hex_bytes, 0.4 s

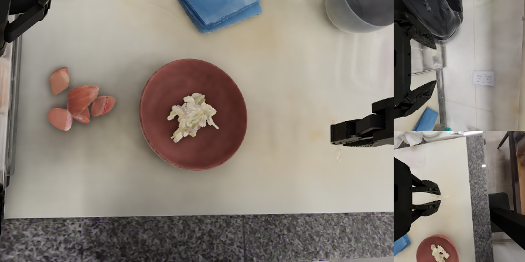R 479 626 136, 1 100 1, -100 1 4, 19. L -61 527 337, 6 28 96, 100 2 -7, 95. Camera 716, 33 92 20, 94 -34 0

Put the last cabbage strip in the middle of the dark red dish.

756CC277F80C807C92FFF800800800800800800000
